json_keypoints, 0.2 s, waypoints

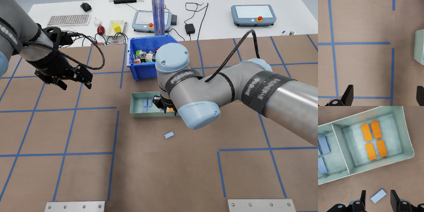R 456 -38 144, -1 0 -100, -30 -95 0, 40. L 509 294 275, 0 0 -100, -2 -100 0, 89. Camera 226 -14 696, 42 4 -91, -2 -100 -5
{"right": {"points": [456.6, -37.9, 263.6, 465.0, -9.5, 143.5, 447.0, -66.9, 143.7]}, "left": {"points": [508.9, 294.4, 395.1, 508.0, 239.8, 275.3, 510.0, 348.3, 275.0]}}

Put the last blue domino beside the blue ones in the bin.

{"right": {"points": [447.6, -35.0, 243.9, 460.1, -8.1, 123.9, 434.0, -62.1, 124.0]}, "left": {"points": [509.2, 294.6, 395.3, 508.2, 239.7, 275.5, 510.2, 348.8, 275.2]}}
